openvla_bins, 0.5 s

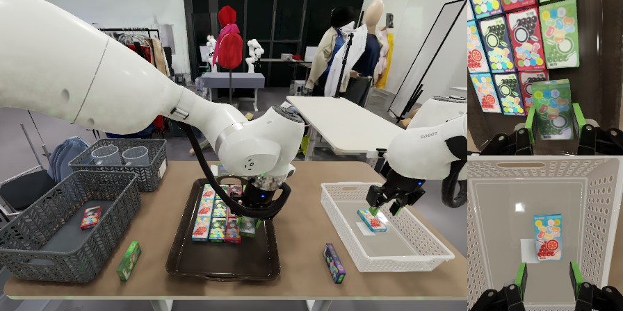R 446 166 620, -1 81 58, 100 -1 3, 58. L 40 191 604, -19 80 57, 98 19 6, 45. Camera 532, 0 -86 -51

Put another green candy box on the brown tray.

128 128 128 128 128 128 174 139 127 132 128 127 130 133
